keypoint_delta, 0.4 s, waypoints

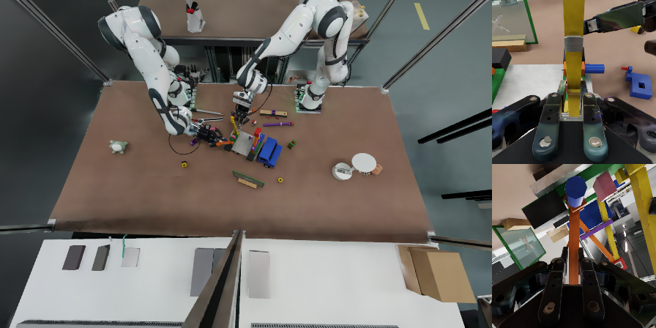R -131 905 449, 93 21 -30, 36 -50 79, 14. L -63 909 563, -37 50 -78, -90 1 44, 16. Camera 1053, 0 95 31, 100 0 0

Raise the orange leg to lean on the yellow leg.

R516487526495497493487522475 L497502496516497491487497505
